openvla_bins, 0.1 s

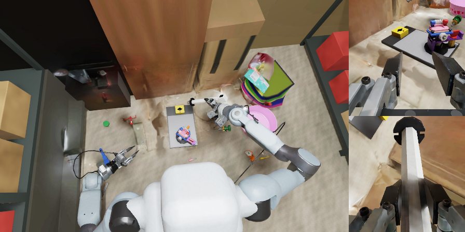R 201 -97 1330, -43 -36 83, -59 -59 -56, 26. L -233 200 1272, 69 -53 49, 69 68 -25, 36. Camera 1493, -1 -34 -94

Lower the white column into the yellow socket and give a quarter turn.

121 124 131 128 139 117 31 128 128 128 128 128 128 92
